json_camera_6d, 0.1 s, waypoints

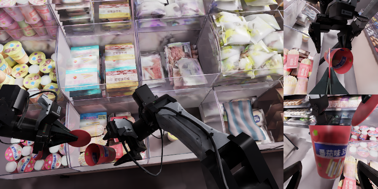R -88 167 605, -80 59 12, -46 -73 51, 86. L -194 120 562, 90 25 35, 16 56 -82, 1. Camera 945, 1 -44 -90
{"right": {"position": [-0.088, 0.167, 0.605], "rotation": [-0.392, -0.352, -0.850, -0.456, -0.728, 0.512], "gripper": 0.086}, "left": {"position": [-0.194, 0.120, 0.562], "rotation": [0.405, -0.791, -0.458, 0.164, 0.556, -0.815], "gripper": 0.001}}

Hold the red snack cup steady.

{"right": {"position": [-0.097, 0.179, 0.601], "rotation": [-0.408, -0.391, -0.825, -0.434, -0.712, 0.552], "gripper": 0.086}, "left": {"position": [-0.194, 0.119, 0.561], "rotation": [0.405, -0.793, -0.456, 0.164, 0.553, -0.816], "gripper": 0.000}}
